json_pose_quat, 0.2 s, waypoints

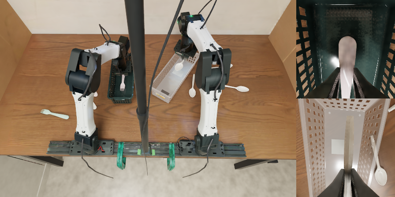R 440 -192 134, 13 -8 -99, -48 -88 1, 10. L 408 137 35, 16 2 -99, 2 -100 -2, 19. Camera -182 -16 838, 48 1 -88, 1 -100 -1
{"right": {"position": [0.440, -0.192, 0.134], "rotation": [0.024, 0.966, -0.248, 0.071], "gripper": 0.010}, "left": {"position": [0.408, 0.137, 0.035], "rotation": [0.008, -0.997, -0.008, -0.080], "gripper": 0.019}}

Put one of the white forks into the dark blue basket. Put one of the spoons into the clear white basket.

{"right": {"position": [0.445, -0.187, 0.107], "rotation": [0.024, 0.959, -0.274, 0.073], "gripper": 0.000}, "left": {"position": [0.410, 0.137, 0.049], "rotation": [0.008, -0.997, -0.008, -0.082], "gripper": 0.032}}
